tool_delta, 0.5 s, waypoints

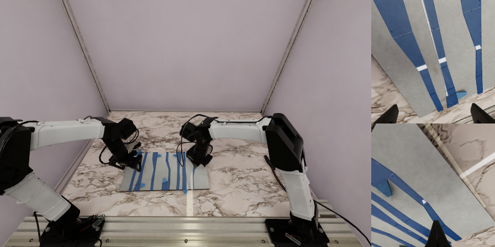R 60 600 405, -10 99 -2, 77 6 -64, 0. L -237 583 379, 21 98 -7, 94 -22 -25, 87. Camera 647, 1 64 77, 100 -2 0

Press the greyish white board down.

R458498511500508502500 L541489489502491544492
